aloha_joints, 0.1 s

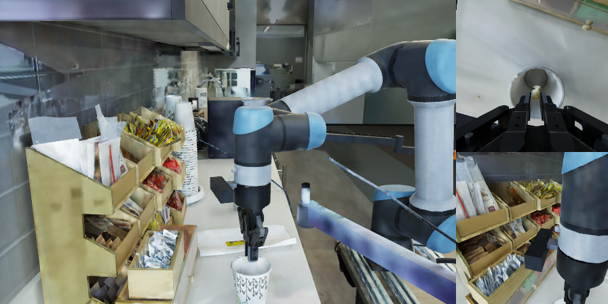R joints -153 -80 100 -109 -90 8, 425 362 149, 0 0 -100, 32 -95 0, 13. Camera 432 1108 542, 6 -97 -23, -100 -6 0
[-2.679, -1.393, 1.739, -1.910, -1.570, 0.138, 0.15]

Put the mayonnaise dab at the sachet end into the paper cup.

[-2.681, -1.384, 1.766, -1.948, -1.569, 0.136, 0.15]
